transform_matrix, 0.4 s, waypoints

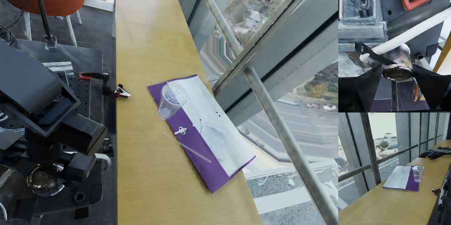R 227 -216 60, -14 -38 -91, 94 -34 0, 60. Camera 347 -320 518, 37 50 -79, 93 -16 33
matrix: 0.310 0.940 -0.142 0.227 0.861 -0.341 -0.378 -0.216 -0.404 -0.005 -0.915 0.060; gripper: 0.060

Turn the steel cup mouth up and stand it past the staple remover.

matrix: 0.308 0.941 -0.142 0.237 0.861 -0.340 -0.379 -0.212 -0.405 -0.006 -0.914 0.140; gripper: 0.019
